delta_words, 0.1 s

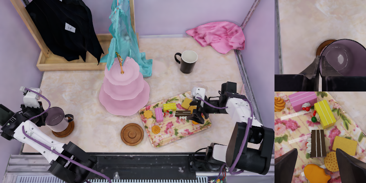R 204 874 399, -82 51 27, 31 -1 95, 70. L -440 800 365, 4 62 79, 100 4 -8, 4. Camera 954, -4 86 50, 100 5 0

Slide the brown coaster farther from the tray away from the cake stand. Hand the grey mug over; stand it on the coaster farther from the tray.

R left 3 up 6 near 1 tipleft 2 open 1 L right 13 down 7 away 1 cw 2 tipright 5 close 4
